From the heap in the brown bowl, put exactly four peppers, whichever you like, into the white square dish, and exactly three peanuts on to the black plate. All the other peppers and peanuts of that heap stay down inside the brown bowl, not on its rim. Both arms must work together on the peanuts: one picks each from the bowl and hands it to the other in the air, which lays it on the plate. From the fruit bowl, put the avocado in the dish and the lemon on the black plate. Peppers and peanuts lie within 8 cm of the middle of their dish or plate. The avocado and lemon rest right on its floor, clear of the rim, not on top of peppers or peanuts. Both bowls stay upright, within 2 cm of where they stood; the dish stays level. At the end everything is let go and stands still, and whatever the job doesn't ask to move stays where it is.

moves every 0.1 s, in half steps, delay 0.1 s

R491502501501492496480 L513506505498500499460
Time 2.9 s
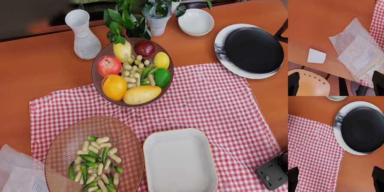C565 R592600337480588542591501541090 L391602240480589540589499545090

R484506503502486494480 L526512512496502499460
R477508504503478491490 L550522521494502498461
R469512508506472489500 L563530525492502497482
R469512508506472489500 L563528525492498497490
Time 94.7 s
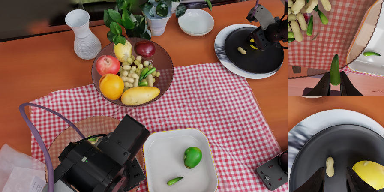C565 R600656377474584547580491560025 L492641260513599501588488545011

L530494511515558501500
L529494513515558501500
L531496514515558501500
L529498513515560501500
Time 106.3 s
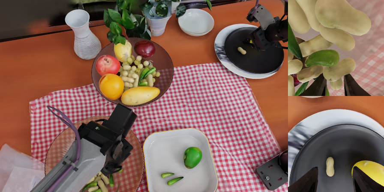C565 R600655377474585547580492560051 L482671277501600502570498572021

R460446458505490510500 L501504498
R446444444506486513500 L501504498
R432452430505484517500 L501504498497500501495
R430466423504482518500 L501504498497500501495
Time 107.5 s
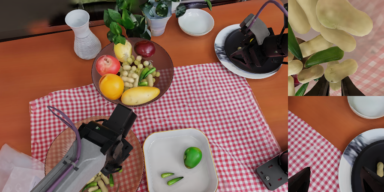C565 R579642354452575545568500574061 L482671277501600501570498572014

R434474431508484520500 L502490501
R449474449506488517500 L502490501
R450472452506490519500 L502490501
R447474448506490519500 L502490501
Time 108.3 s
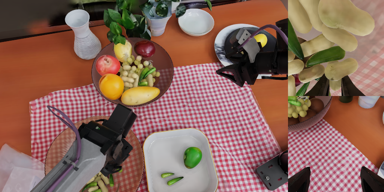C565 R562636337435565540556504583061 L482671276501600501570499572014

R439474435506486519500 L508438512516502491500
R457476454506492517500 L508438512516502491500
R458476457506494517500 L507428511518504487500
R455480455506494517500 L505426508518506485500
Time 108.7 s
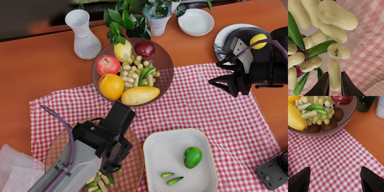C565 R554633328427559535548506588061 L483665278504600506569493572014

R443478441508490518500 L504418508521510482500
R458478459507496515500 L503436503518510485500
R460478464508498518500 L502448501517516483500
R456480463510498519500 L501462498516520480500
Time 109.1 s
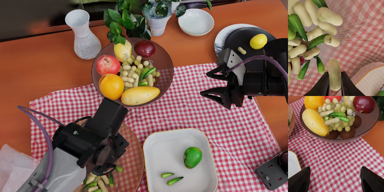C565 R546632319421554530540508591061 L483655279510599513570484570014

R445482448509494521500 L498464495515526478500
R458480463508498518500 L502466501516522480500
R459476468509498521500 L507464505517524478500
R455476466511498523500 L508466501517528477500
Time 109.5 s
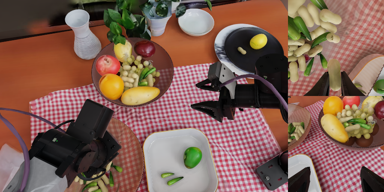C565 R538631310416549525532508594061 L480650277518597516573475564014

R444478449510494525500 L506468496518532475500
R457482465508498520500 L504472500516526480500
R456482469509500522500 L508470501517528478500
R451482465508498524500 L510470502517530477500
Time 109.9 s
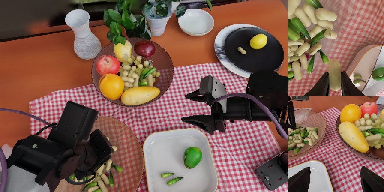C565 R530630301411542519525507597061 L479647276529594517576467555014

R442486449510494525500 L506470496518532475500
R457482465507498522500 L506472496517526478500
R456476469507500526500 L508470496519528477500
R451476465509498529500 L510470495520530475500
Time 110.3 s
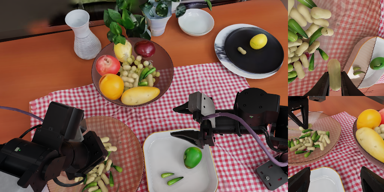C565 R522632292408537514517506598061 L477645275538591517578459547014

R442484449509494529500 L507468494519534473500
R458484463506496524500 L507470498517528478500
R457474467507498528500 L508470496519530477500
R451468465505498532500 L508468490520532475500
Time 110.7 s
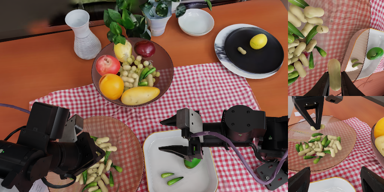C565 R514634284405531508510504599061 L476643275548586515578450537014

R440476450506494530500 L505466487519534473500
R454470464505496527500 L505470491517528478500
R443456475503498531500 L507470488517528477500
R428448482505500534500 L508468484517530477500
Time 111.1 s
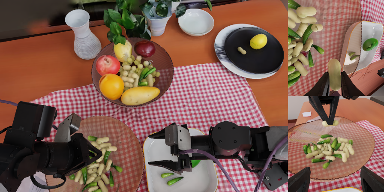C565 R507638276404527503503503600061 L474640274557581513577442527014

R417458476504500529500 L506468483516532474500
R437464481504500525500 L506470485515528478500
R450464492503502520500 L507472486515526478500
R454464502502504518500 L510472491516524480500
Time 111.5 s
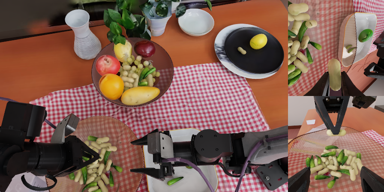C565 R495638272402520500500502600061 L473638272565576510574435517014

R454470502503504516500 L509474493516522480500
R461478503501504513500 L508476495513520481500
R470482502502504511500 L510476497513518483500
R474482501501504509500 L511478500512516485500
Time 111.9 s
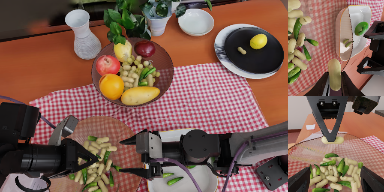C565 R489637273401517500500502600061 L473636271570571507571430510014

R477478500503504510500 L510482502511514487500
R478478501503504510500 L509486503509512486500
R480484501501504509500 L508488503509512488500
R480490501502504507500 L509490503509512488500
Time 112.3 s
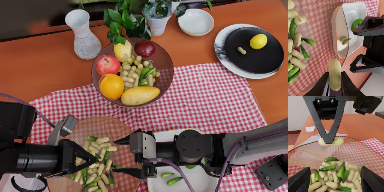C565 R485637273401515500500501600061 L472634270572569506569428505014

R485488501502504507500 L509492503509510488500
R489484500502504507500 L511494506506508489500
R496480500502504507500 L511494506506506489500
R496482500502504507500 L511496506505506491500
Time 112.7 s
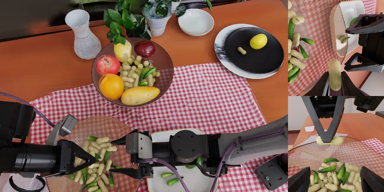C565 R483637273401516500500501600061 L472634270573568505568427503014

R497484501502504507500 L511494506505506491500
R497484501502504507500 L508496507505506491500
R497484501502504507500 L508496507505504491500
R497484501502504507500 L510496508505504491500
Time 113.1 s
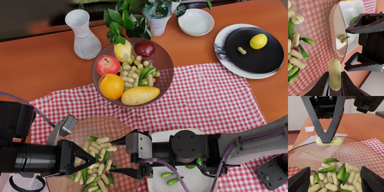C565 R483637273401516500500501600061 L472634270573568504568426503014

R497484501502504507500 L510494508505504491500
R498484499502504507500 L511494506505504491500
R498486499500502506500 L511496506505504491500
R497490501 L511496506505504491500
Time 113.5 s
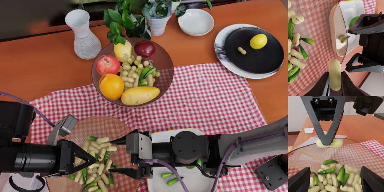C565 R483637273401514501501501600061 L472634270574568504568426503014

R499494502 L511496506505504491500
R499496502 L511496506505504493500
R499496502 L511496506505504493500
L509496505505504493500
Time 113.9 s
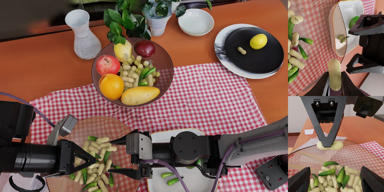C565 R483636272401513501501501600061 L472634270574567504567426503014

L509498505505504493500
L509498505504504495500
L507498505504504495500
L506498507506504496500
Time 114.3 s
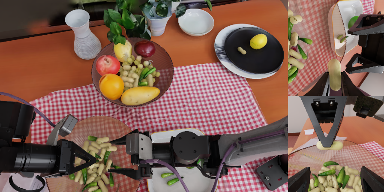C565 R483635272401513501501501600061 L473633270574567504567426502014

L506498507506504496500
L506498507506504496500
L506498507504504495500
L506498507504504495500
L506498507504504495500
L506496507506504496500
L506496507506502496500
L508496507506502496500
R480504497 L506496507504502495500
R463506495 L507496505504502495500
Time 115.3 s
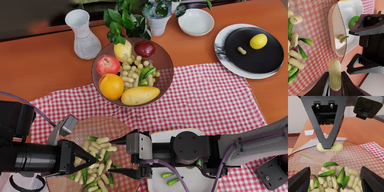C565 R483635273401512501501501600061 L473634270574567504567426502014

R466506494498498499500 L507496505504502495500
R471508491 L507496505504502495500
R476508489497496497500 L507496505504502495500
R473510488496496494500 L507496505504502495500
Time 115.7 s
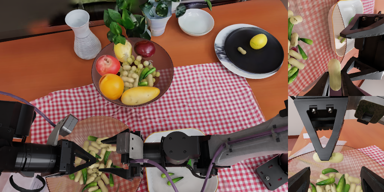C565 R477635273401510502502501600061 L473634270574567504567425502014

R481514487496496492500 L507496505504502495500
R486514486496496492500 L505498504
R488514487498496493500 L503500503
R485512490498496493500
